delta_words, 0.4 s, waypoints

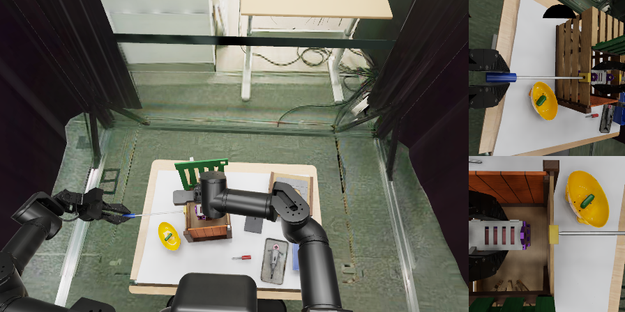R -112 1188 376, -8 100 -1, -10 0 99, 45. L -429 1148 341, 59 80 6, 10 0 -99, 17. Camera 1292, 0 88 47, 100 0 0

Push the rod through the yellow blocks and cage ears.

R left 1 near 1 tipaway 0 close 45 L right 13 up 1 away 1 tipaway 0 close 17
